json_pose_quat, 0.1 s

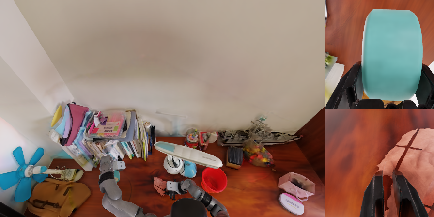R 195 85 38, -6 78 -63, 100 8 0, 10. L 246 406 150, -7 17 -98, -94 -33 1, 48. Camera -55 66 1034, 68 4 -73, 3 -100 -3
{"right": {"position": [0.195, 0.085, 0.038], "rotation": [0.317, -0.611, -0.663, -0.294], "gripper": 0.010}, "left": {"position": [0.246, 0.406, 0.150], "rotation": [0.050, -0.812, 0.576, 0.079], "gripper": 0.048}}

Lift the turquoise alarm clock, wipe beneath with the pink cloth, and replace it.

{"right": {"position": [0.195, 0.086, 0.041], "rotation": [0.318, -0.614, -0.662, -0.289], "gripper": 0.000}, "left": {"rotation": [0.050, -0.811, 0.577, 0.079], "gripper": 0.004}}
